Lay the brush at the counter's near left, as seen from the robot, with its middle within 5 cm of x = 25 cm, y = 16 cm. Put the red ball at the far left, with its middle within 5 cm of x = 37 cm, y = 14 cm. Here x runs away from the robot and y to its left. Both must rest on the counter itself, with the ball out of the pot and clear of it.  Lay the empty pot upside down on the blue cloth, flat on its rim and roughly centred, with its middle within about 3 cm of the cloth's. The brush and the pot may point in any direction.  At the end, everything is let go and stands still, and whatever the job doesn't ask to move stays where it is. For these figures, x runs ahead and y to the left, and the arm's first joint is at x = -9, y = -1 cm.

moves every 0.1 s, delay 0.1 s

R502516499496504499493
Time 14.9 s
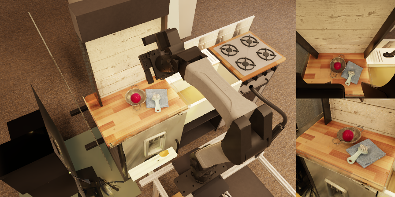C552 R505660404465568564588499548074

R503531499492508498493
R505554498487514496489
R509575497481519493492
R510587495477522492486
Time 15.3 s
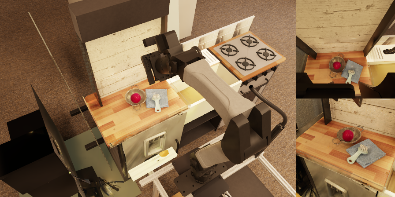C552 R506666404470572563591501542057

R511587495478523492494
R510572495482521494488
R508560496486519495500
R505541498491514497495
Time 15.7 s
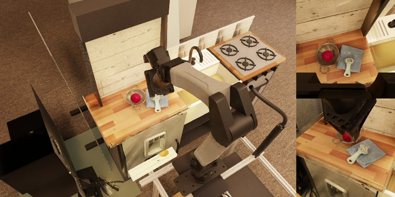C552 R508690402487586549597501524040

R505530498494511498500
R505520497496507498500
R505516496497505498500
R505515495497503497500
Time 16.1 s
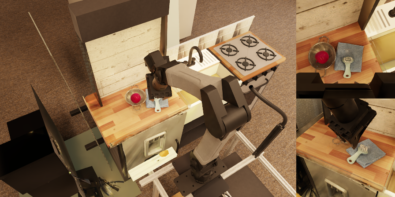C552 R508695403491588547599502515040

R506515494496503497500
R506516493496502497500
R506516493496502497500
R506514493496502497500
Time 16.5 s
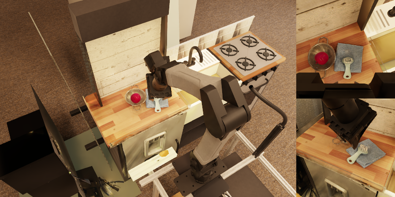C552 R508696403492588547599501514040

R504508496497501498500
R502502499
hold
hold
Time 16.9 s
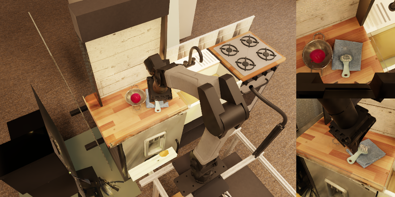C552 R509699402494590544599500513040

R499507510
R499512519
R498514525
R496510528503500501500
R493503528506498503500
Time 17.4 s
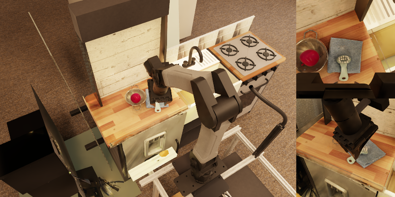C552 R511706404498592539599497511040

R491500526506498504500
R492499522505498503500
R493499518504498503500
R493499515504497503500
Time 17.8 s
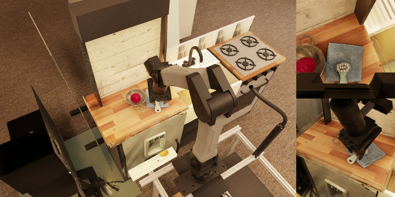C552 R510709408498591541599498510040

R494500514504497503500
R494502513504498503500
R495502510503498502500
R496502507502498502500
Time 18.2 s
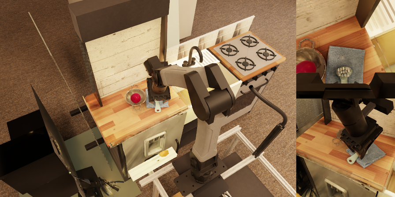C552 R510710410497590543599498510040

R497502505501498502500
R498502504
R498502503
R498502503
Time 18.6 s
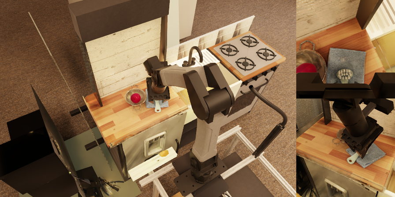C552 R509710411497590544599499510040

R498501502
R499501502
R499500502
hold
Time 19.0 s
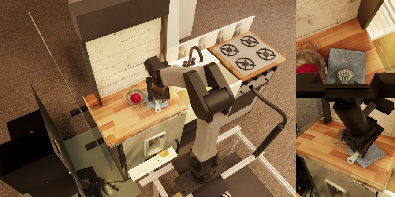C552 R509711412496590544599500511040

hold
hold
hold
hold
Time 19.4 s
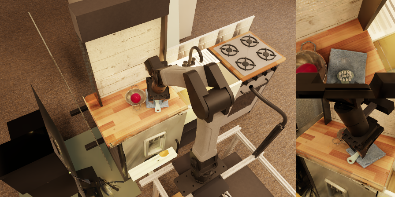C552 R509711412494590544599500512040

R500500500500500500469
R500500500500500500469
R500500500500500500482
R501500500500500499493
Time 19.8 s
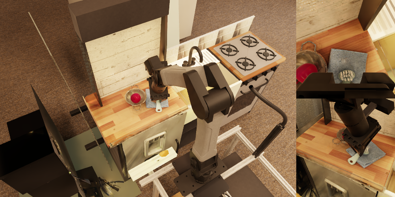C552 R509711412494590544599500512016

R501500500500500499494
R500500500500500499494
R499486498
R498471496
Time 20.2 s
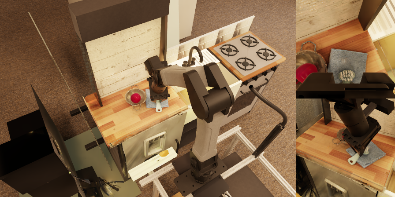C552 R509711412494590544599500512016

R486459487499496499490
R473449481500493500490
R457457471500489500490
R450471464498487500490
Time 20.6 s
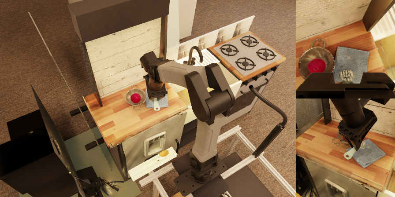C552 R504703409493591542598499519016

R450486460496488499490
R452493460495489498490
R450495463495489498490
R449497465496489498490
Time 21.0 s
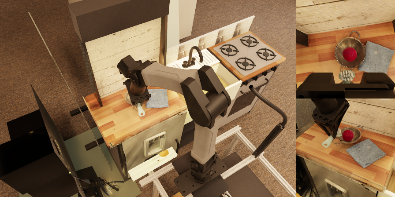C552 R486699397486592536593500537016

R453505468496490498490
R458514471497492499490
R475523482498496499490
R486527492
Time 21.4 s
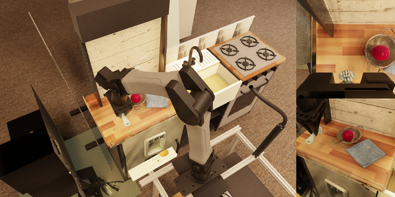C552 R471703386484594530587499550016

R492521500501502502490
R495518503501503502490
R495512503501503503490
R495507503502503503490
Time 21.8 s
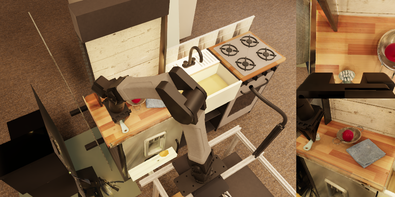C552 R469711384485595528586498551016

R496503502501502502490
R497501502501502502490
R498501501
hold
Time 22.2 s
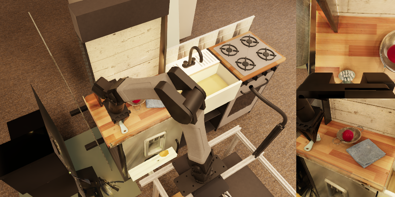C552 R469712385484594529586499551015

hold
hold
hold
R500501500500501500514
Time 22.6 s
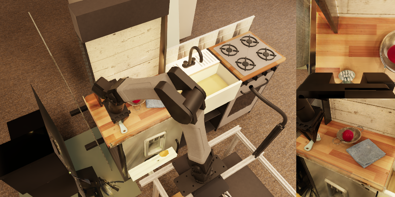C552 R468712385483594530587499550015

R501501500500501500512
R501501500500500500511
hold
R499497501
